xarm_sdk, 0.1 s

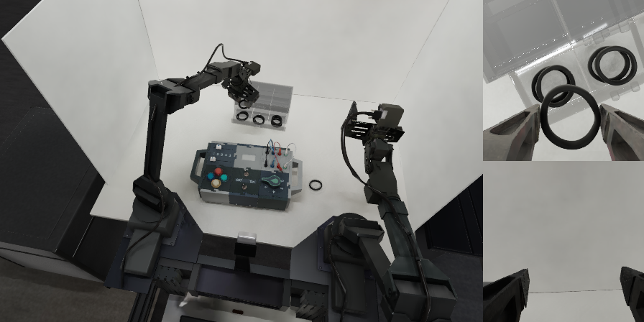R 293 -285 373, 100 4 -3, 4 -100 -6, 67. L 493 98 140, 23 -14 -96, -50 -87 0, 43. Camera -340 -30 976, 55 9 -83, 16 -99 0
right.set_servo_cartesian([292.9, -284.6, 373.2, -114.4, -86.2, -63.1])
right.set_gripper_position(850)
left.set_servo_cartesian([493.3, 97.8, 140.0, 179.7, -15.7, -29.6])
left.set_gripper_position(541)

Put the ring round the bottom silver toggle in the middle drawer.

right.set_servo_cartesian([292.9, -284.5, 373.2, -113.4, -86.2, -64.1])
left.set_servo_cartesian([497.7, 102.6, 129.5, 179.4, -14.8, -29.2])
left.set_gripper_position(300)
